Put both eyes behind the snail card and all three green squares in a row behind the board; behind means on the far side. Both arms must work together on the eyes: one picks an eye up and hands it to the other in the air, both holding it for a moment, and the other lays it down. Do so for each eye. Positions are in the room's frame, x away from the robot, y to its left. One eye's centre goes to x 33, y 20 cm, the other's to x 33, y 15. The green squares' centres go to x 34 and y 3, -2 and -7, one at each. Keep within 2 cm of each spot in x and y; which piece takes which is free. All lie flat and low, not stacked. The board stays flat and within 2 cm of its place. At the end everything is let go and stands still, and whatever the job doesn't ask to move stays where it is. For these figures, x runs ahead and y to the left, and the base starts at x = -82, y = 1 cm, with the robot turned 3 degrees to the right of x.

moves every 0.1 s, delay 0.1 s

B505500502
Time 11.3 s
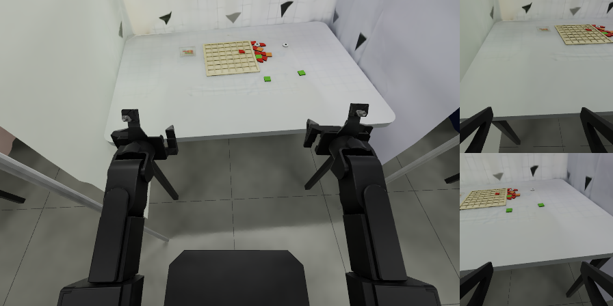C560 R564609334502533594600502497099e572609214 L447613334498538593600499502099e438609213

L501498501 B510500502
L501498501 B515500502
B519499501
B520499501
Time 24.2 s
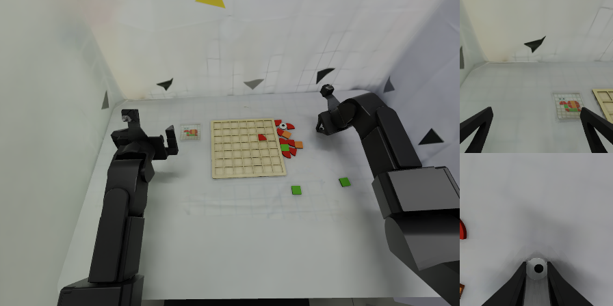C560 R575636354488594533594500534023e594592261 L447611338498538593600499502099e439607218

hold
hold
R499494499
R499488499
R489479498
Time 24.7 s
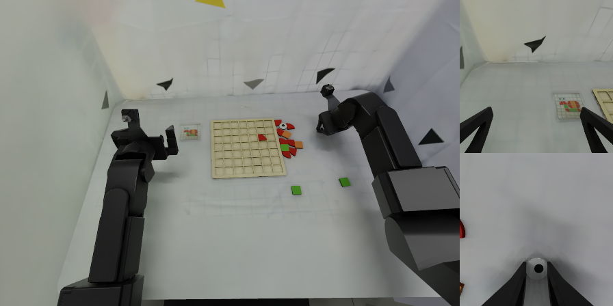C560 R575636354489595531594500534023e594592261 L447611338498538593600499502099e439607218

R481470498
R461469496507493503490e497504494
R444473493511486504490e496506491
R440480487516477502490 L507499499
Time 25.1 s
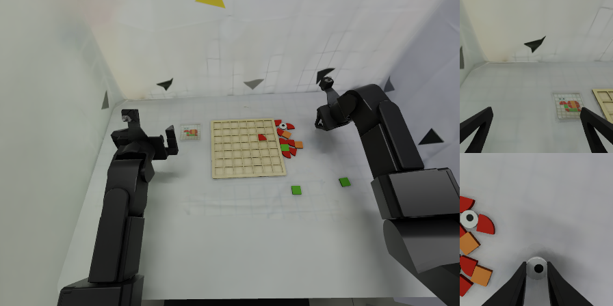C560 R565627352486593535592499540023e593593259 L447611338498538593600499502099e439607218

R439482485520472504490 L514499499
R440484483520470504490 L532498498496507495500
R443484484520470503490 L546496497492513489500
R448485485520470502490 L555491497490519485460
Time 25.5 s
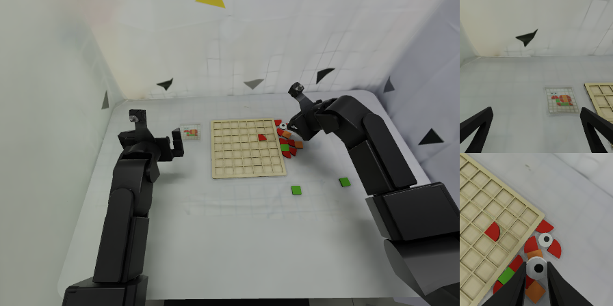C560 R540621347462579549568488572023e594594256 L456613336508546589600493495099e440607220

R446486484520470503490 L561487499488523482460
R445487484520471503490 L563486501487524482460
R444486484520470503490 L562489501487524482460
R452484488521470503490 L557496502486524481469
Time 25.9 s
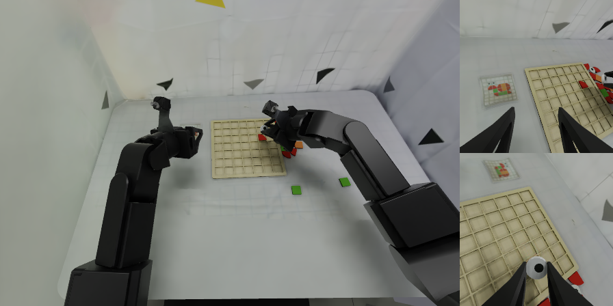C560 R518618340437562548534467588023e596592259 L481608334550554568586462466032e440607229

R462485491521471503490 L551505502483525481485
R478491494516476501490 L534509505485521485500e493494538
R485496496512480500490 L522510507487517488500
R492499499507489500490 L509512504492510495500
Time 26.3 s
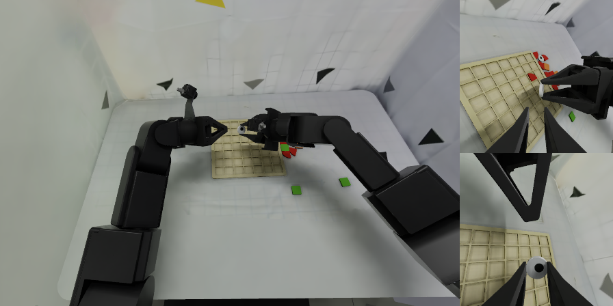C560 R506614337420548536506446584023e597588265 L497608334579548539562437454017e441606241

R496501499502497499490 L500513505496502500500
R497500499 L500508501
R498499499 L500505500e492498503
R498498499 L500503500e492498502
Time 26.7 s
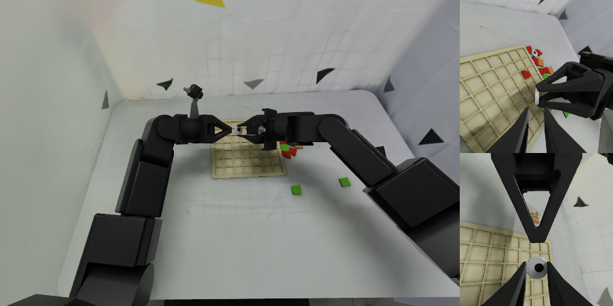C560 R505614337418547533501443582023e598586268 L500610335582547533557432454017e440605245

R498498500 L498503499
R498498499 L497502500
R498498499 L498501501
R498498500 L498501501
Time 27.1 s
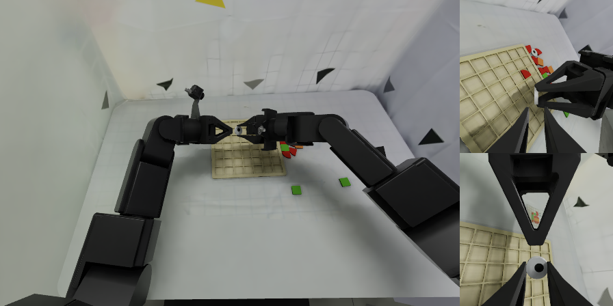C560 R505614337418547533501443582023e598586268 L499611335582548532557433453017e438605246

R498498500
hold
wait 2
L503502501500500500506
L507503503500500500506
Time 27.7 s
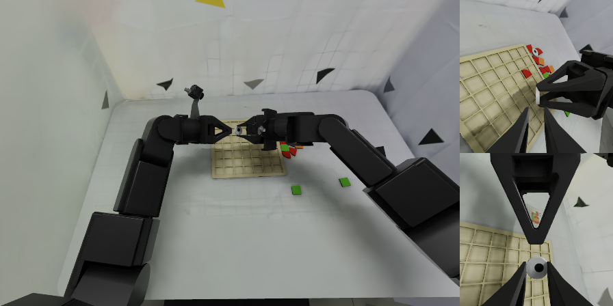C560 R505614337418547533501443582023e598586268 L499611335582548532557433453018e438605246

L511506504
L514506505
L514506504
L515504503
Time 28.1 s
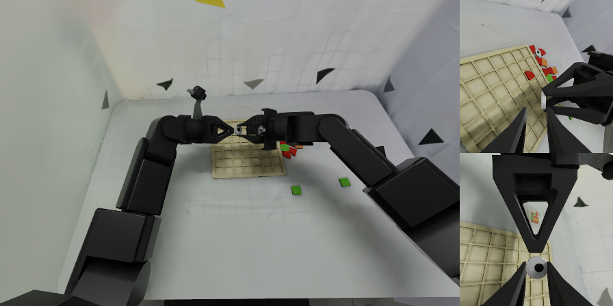C560 R505614337418547533501443582023e598586268 L501614337581549532559433455022e438605247

L514501501
L511499499
L510498499
L510498499
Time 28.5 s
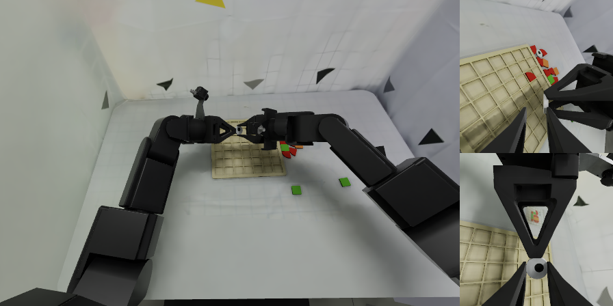C560 R505614337419548534501443582023e598586268 L501615338581549532559433454022e439604248

L510498499
L510498499
L509498499
R498499499 L507498499
hold
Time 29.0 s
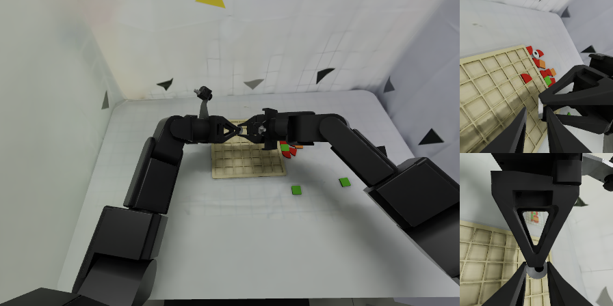C560 R505614337419547533500443582023e598585268 L505614337582548531557432454022e441605248

L496501501
L496501501
L496501501
L497501501
L498501500
L499501500500500500487
L499501500500500500487
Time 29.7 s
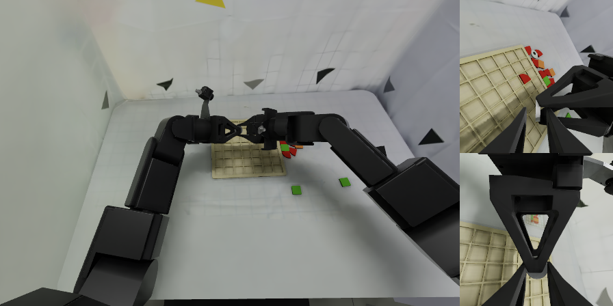C560 R505614337418547533500443582023e598586268 L505614337582548532557432454019e441605248

L498501500500500500493
hold
hold
hold
L499501500500500500491
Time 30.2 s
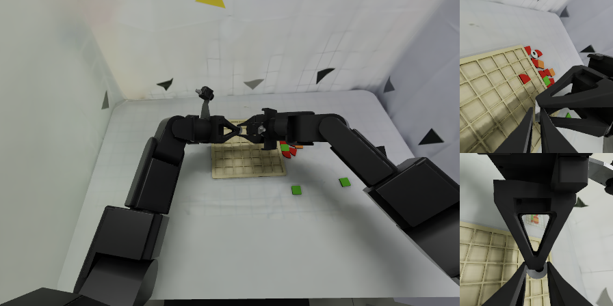C560 R505614337418547533500443582023e598586268 L505614337582548532557432453008e441605248

L499501500500500500491
hold
hold
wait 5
R500500500500500500518
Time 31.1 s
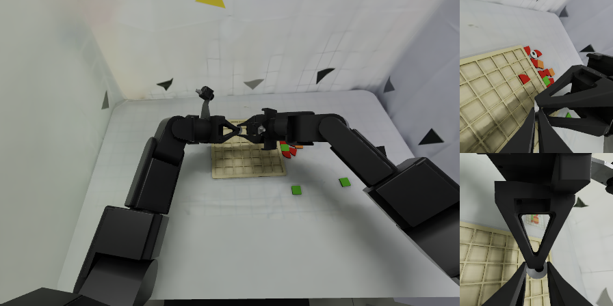C560 R505614337418547533500443582023e598586268 L505614337582547532557433453003e441605248

R500500500500500500518
R500500500500500500514
L501498500
L501497500
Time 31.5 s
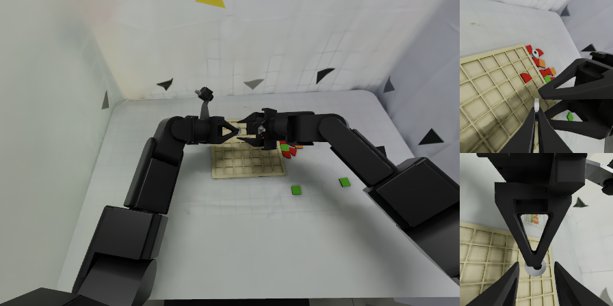C560 R505614337418547533500443582039e598586268 L504615337582548531557433453003e441605248

L501497500
L502497500
L501498500
hold
R506497499 L493496499
R512495497 L485493499
R526495503495506497500 L469496515494490499497
R541497509490512494500 L457502530488480499497
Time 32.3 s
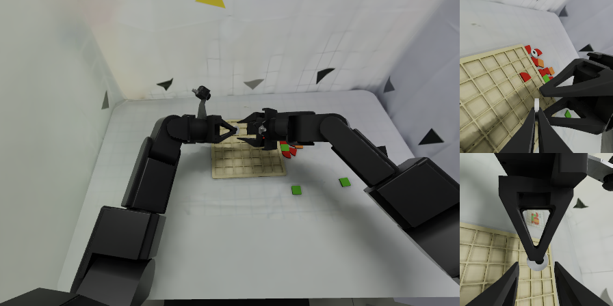C560 R507613336420550533501447585039e599585268 L499614339581549533559430460003e440604249

R550504521486517491500 L456507544485475497497
R553511527481521489500 L459511553484472497497
R554519535479523489513 L464520556481471496497
R553519540480524490513 L474523552480472494497
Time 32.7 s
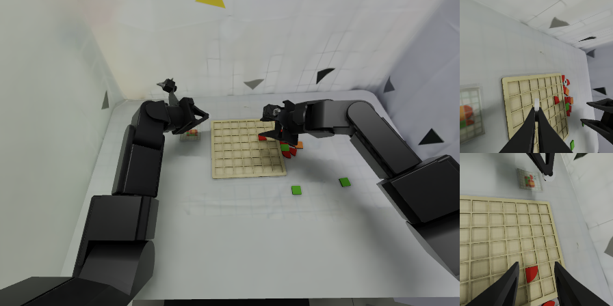C560 R527618344439570536519469593045e600584268 L479618358564557551565424503003e442602256

R542522535479523490508 L484525541480473494497
R534525529479523490500 L490524529480473494497
R522524519479522490500 L502521515483477494497
R513520511479521491500 L508517508486481495497e519494515
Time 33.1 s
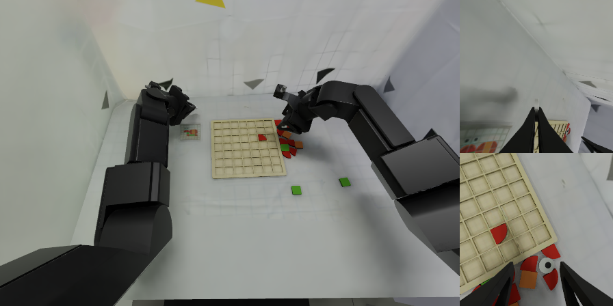C560 R540626354461587530542488590052e597583274 L470627371547567557552426544003e448599266

R504515506487514495500 L510511503492490497497e507496508
R501511505493508499500 L509506501
R505508503497504499500 L508504501
R506505503 L506502501
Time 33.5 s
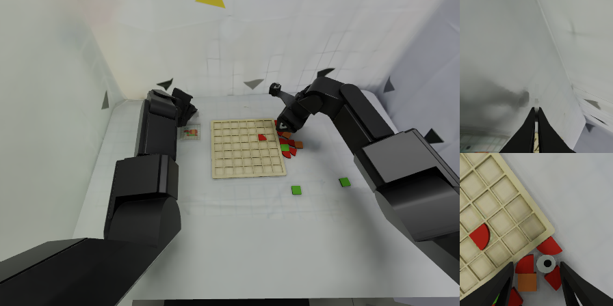C560 R542633356472594519557500582052e590583278 L470631372541572557542430558003e451598269

R504501503 L506500501
R503500503 L506498501
R503499503 L506498501
R503499502 L506498501
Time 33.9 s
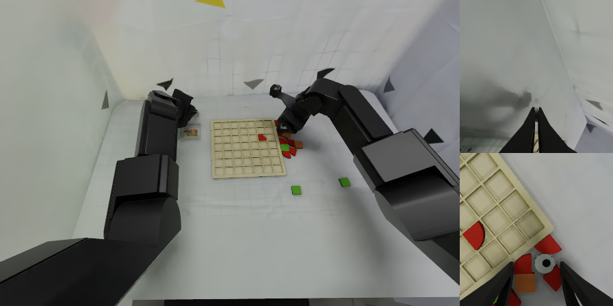C560 R542633356472594519557500582052e590583278 L470632372541572556542430558003e451598269

R503499503 L504499501
R503499503 L503499501
R503499502 L503500500
R502499501 L502501500
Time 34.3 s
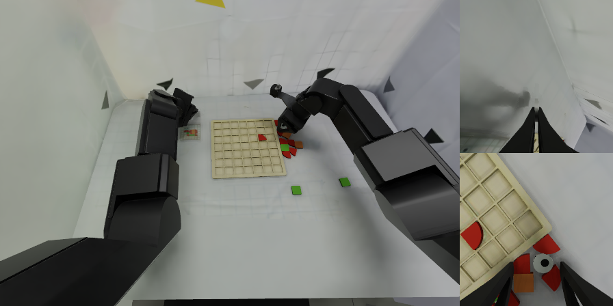C560 R543633356472594520557500582052e590583278 L471631372541572556542430558003e451597270

hold
hold
hold
hold
R501501501500500500460 L502502500
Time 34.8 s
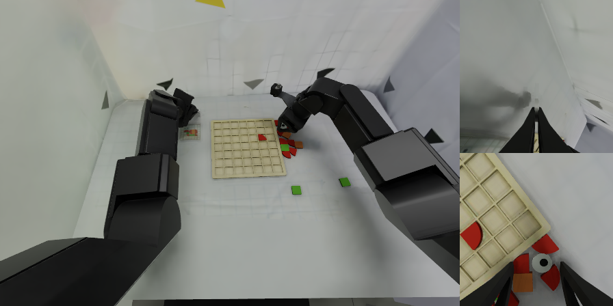C560 R543633356472594520557500582052e590583278 L471632372541572556542430558003e451597270

R500502503500500500460 L502505500
R501502503500500500468 L502506499
R500502503500500500489 L502506499
R499503501 L502504499
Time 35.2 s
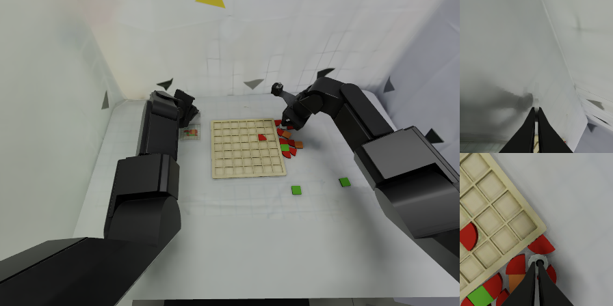C560 R544633358472594520558500581001e590583279 L471633373541572556543430557003e451597270

R498504500499500500505 L501503499e492500500
R497504500499499500505 L501501499500500499514e490499500
R496503500500499500505 L495503498500501503509
R497505499500499500505 L482502494500498503507
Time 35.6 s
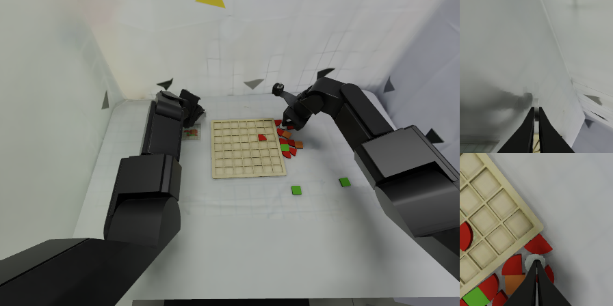C560 R544634358472594520559500581001e590582279 L476632373544570556542429556012e451598270

R497509497500499500505 L480501489
R498509496499499500505 L482496487
R496507495498499500505 L483495486e484505487
R496504496499499500505 L485487480503504502500e479508480
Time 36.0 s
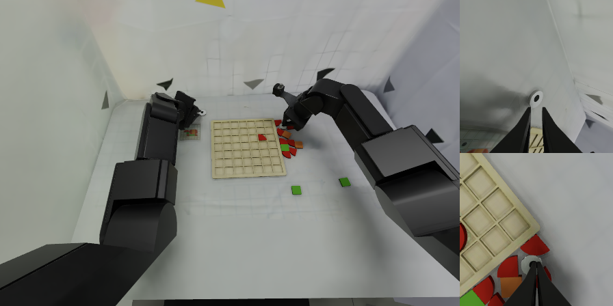C560 R545635359472594521559499581001e590582279 L472632369543571556541430558012e448599266

R496505496499499499505 L488479474507509503500
R497504499499499500505 L500475465513516505505
R497504503499498500505 L513472458518523506505
R499504507499499499505 L522472456519525505500
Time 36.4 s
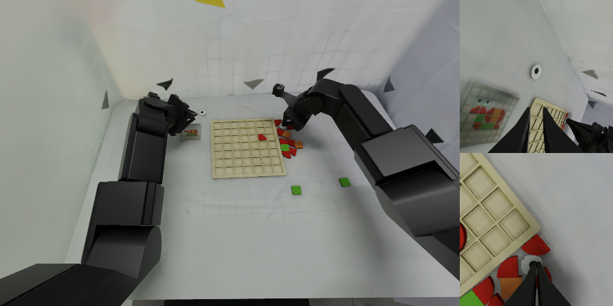C560 R545635359471593521558500581001e590581280 L473623357553564555555424535016e441602256

R501504509499500499505 L528472458519526504500
R500505508499500500505 L534473461519526505500
R501505507498500499505 L536476462518526505500
R500504502498499499505 L535484468517527504500
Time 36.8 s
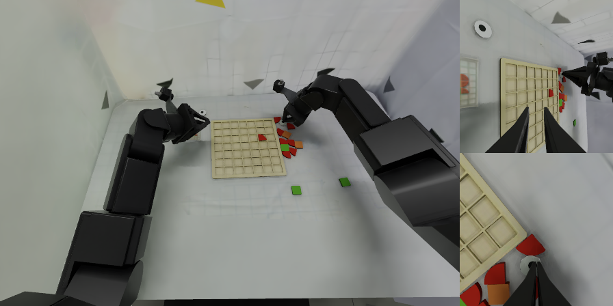C560 R545635363471593521558499581001e589579283 L485613343568555549564423497016e434604246

R499505499499499499505 L530491475517527504500
R498496498499499499505 L519501487513521504500
R498489497499499499505 L512508496509515503500
R496486499501499501505 L506508503504507502500
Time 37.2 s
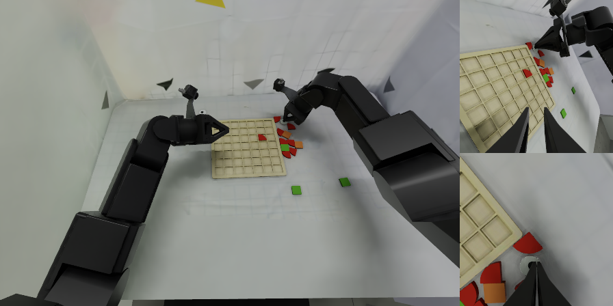C560 R546635363473595518558501581001e589578285 L499609334582547533558432454016e428602247

R496485502502500501505 L502508503
R499494499501500501505 L500506500
R500501497501500501505 L500504499
R501504496501500501540
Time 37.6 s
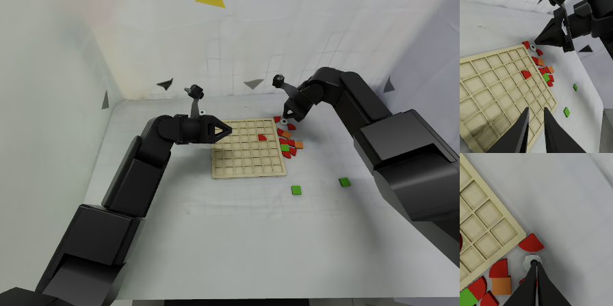C560 R545632364473594519558500582001e589578285 L499611335582547532557433453016e428601249

R502505495501500500540
R504503497500500500531
R503501499500500500512 L498501500
R504500500 L498501500
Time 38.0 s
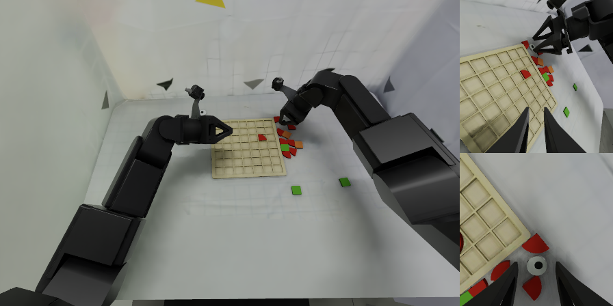C560 R544633362472594519557500582044e589579284 L500611335582547532557433453016e428601249

R504500500
R504500499
R504500499
R503499500
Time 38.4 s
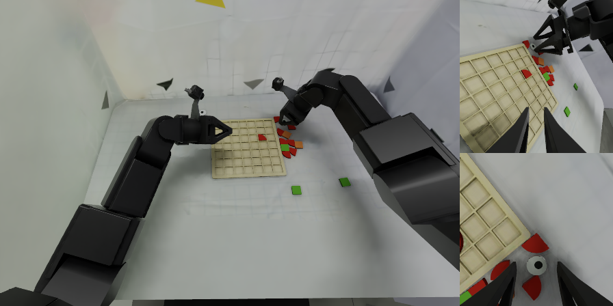C560 R545633362472594519558500582045e589579284 L499611335582548532557433453016e427601249

R502500500
hold
hold
R500504498
R500507497
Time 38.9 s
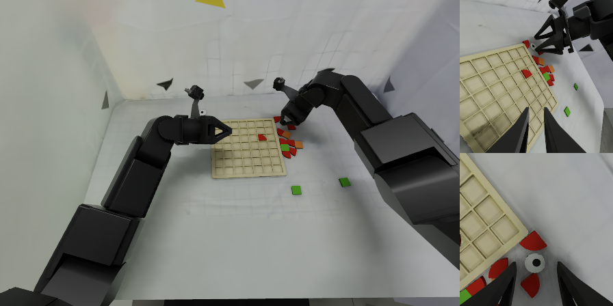C560 R545633363472594520558500582045e589579284 L499611335582548532557433453016e427601249

R500512496
R501515497
R501511497
R500509496
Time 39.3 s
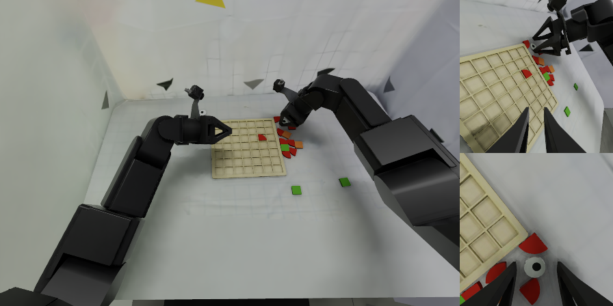C560 R545635363471593521558500581045e589579283 L499611335582548532557433453016e427601249

R499506497
R499505497
R499505497499499499467
R499505498499499499467
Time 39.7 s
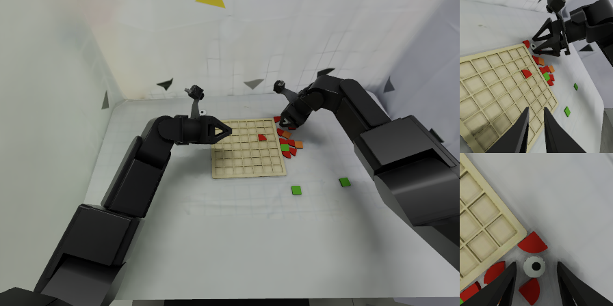C560 R545636362471594521558500581033e589579283 L499611335582548532557433453016e427601249

R499504498500500499480
R499504498500500499491
R499504498499499499491
R499503498499499499490
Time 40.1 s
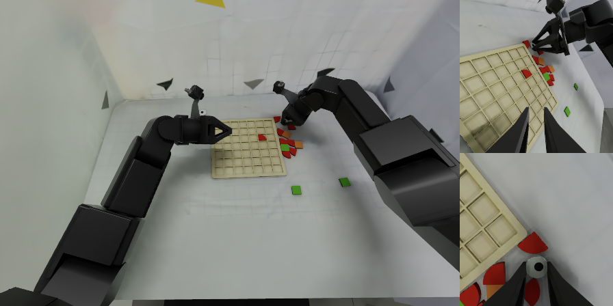C560 R545636363471594521558499582023e589579283 L499611335582548532557433453016e427601249

R500502498
R501501498
R500493498
R500485498
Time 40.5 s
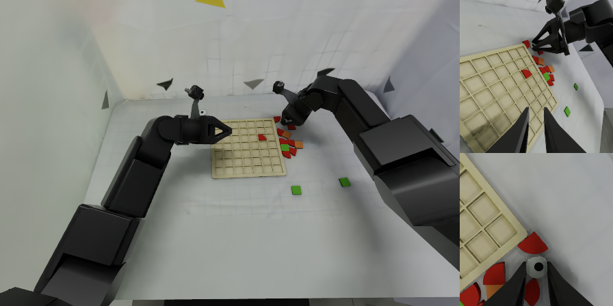C560 R546636362473594520558499582023e589579283 L499611335582548532557433453016e427601249

R486473494504497503490
R476462491508495506490
R460459485518486510490
R451461479525479513490
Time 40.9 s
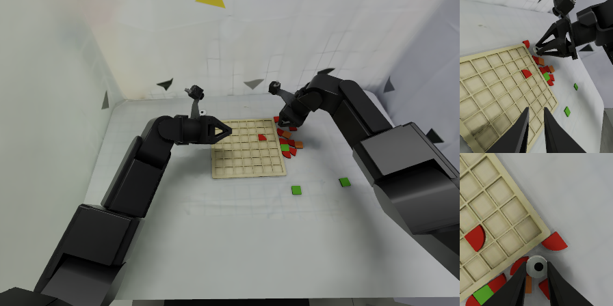C560 R537628356466591524550496587023e590583278 L499611335582548532557433453016e427601249

R449467470527476513490
R447470468527475513490
R449472469526475513490
R453473472526475513490
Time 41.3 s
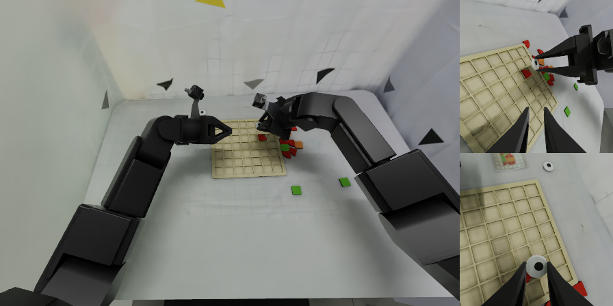C560 R516620345439570537522470593023e593588269 L499611335582548532557433453016e427601249

R468479478524476512490
R480485484523477511490
R492490492515486506490
R496492495507493502490
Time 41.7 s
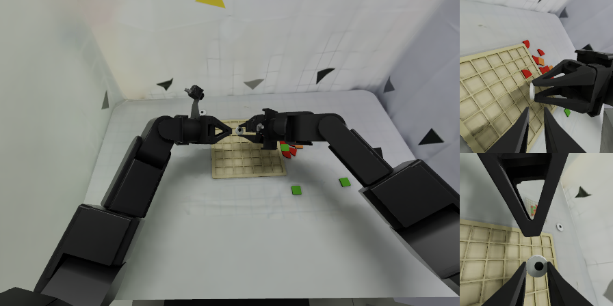C560 R507618337420551533501446584023e596587267 L499611335582548532557433453016e427601249

R494486501505497503490
R497487502503499501490
R498487503503499501490
R498486503503499502490
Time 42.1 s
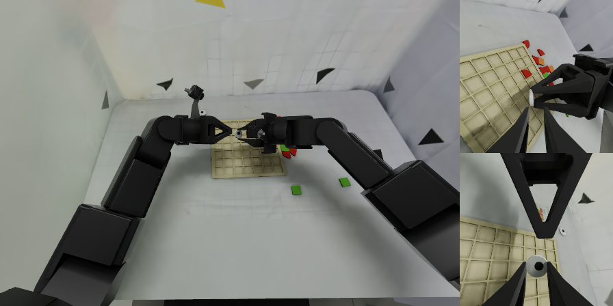C560 R505618337419548532500445583023e597587268 L499611335582548532557433453016e427601249

R498487503503499501490
R499487503503499501490
R500490503
R501495502
R501498501
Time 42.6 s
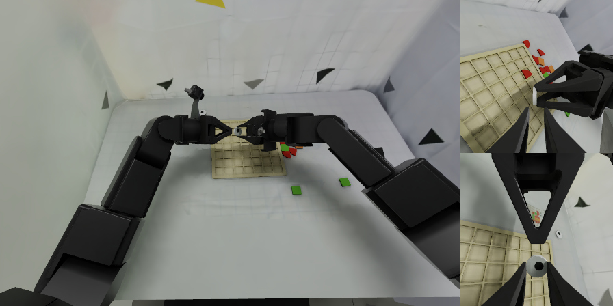C560 R505615337418547533500443582023e597586268 L499611335582548532557433453016e427601249

R500498501
R500498501
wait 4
L503502501500500500506
L506504503500500500506
L510506504
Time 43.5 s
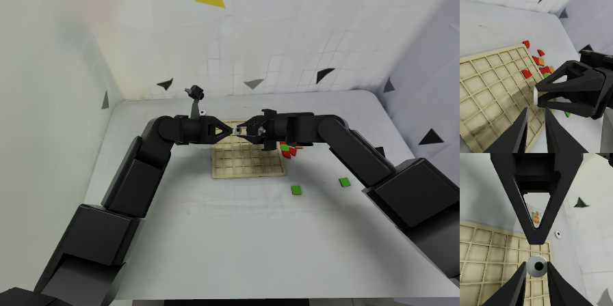C560 R505614337418547533500442582023e597586268 L499612335582548532558433453022e427601250

L514506506
L515504504
L517502503
L514500501
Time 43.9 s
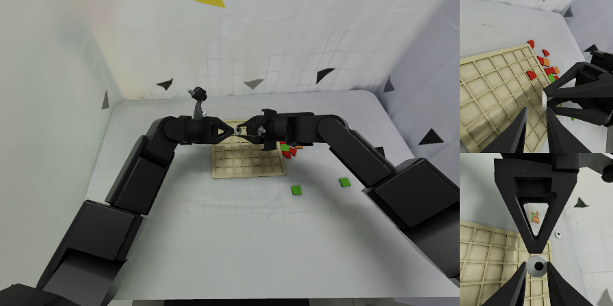C560 R505614337418547533500442582023e597586268 L501615337581549533559434454022e428601251

L511498501
L509497500
L509497500
L509497500
L509497500
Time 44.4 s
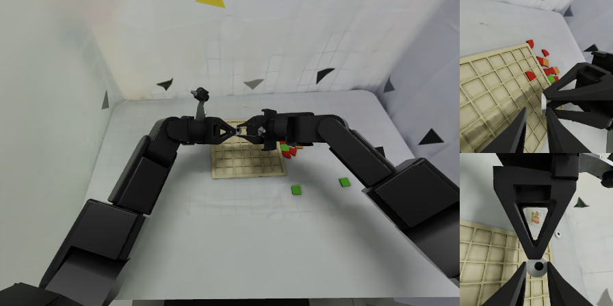C560 R505614337418547533500442582023e597586268 L502615337581549532559434454022e429601251

L507498500
L503499500
hold
hold
